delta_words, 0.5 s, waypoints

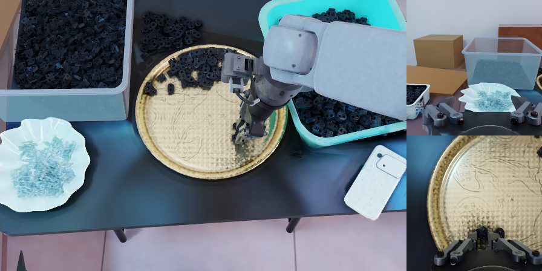R 68 900 420, -23 97 -1, 3 2 100, 18. L -318 771 160, -12 25 96, 99 -2 13, 90. Camera 915, 0 90 43, 100 0 0

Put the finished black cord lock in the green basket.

R right 47 up 107 away 8 tipaway 0 close 15
